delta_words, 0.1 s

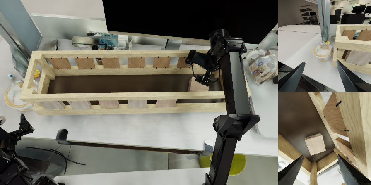R 311 716 476, 3 97 23, 44 -21 87, 87. L -460 706 243, -30 25 92, 95 1 31, 86. Camera 892, 3 89 46, 100 -3 0

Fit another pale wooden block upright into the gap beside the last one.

R right 8 down 14 near 8 tipnear 5 ccw 3 tipright 3 open 1 L right 0 open 1
